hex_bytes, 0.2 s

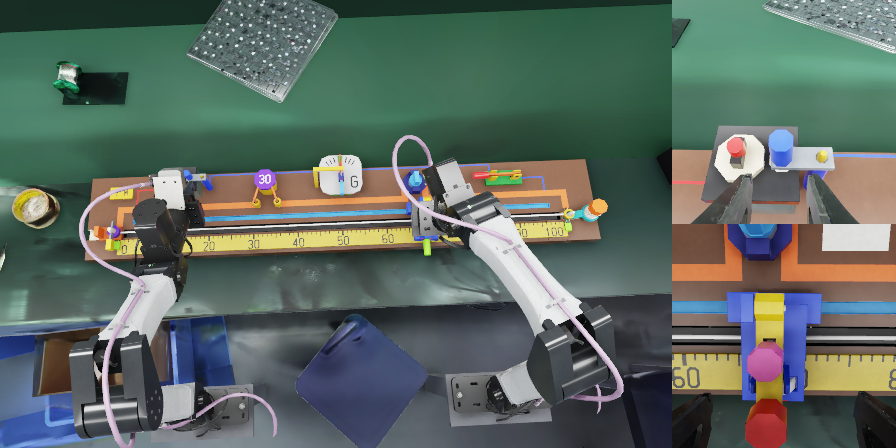R 204 956 282, -2 96 28, 100 1 6, 69. L -320 948 346, -4 48 88, 100 0 4, 25. Camera 1084, 0 96 27, 100 0 0

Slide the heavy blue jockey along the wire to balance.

7ED7C093E7FC80080838B800800800800800800B92
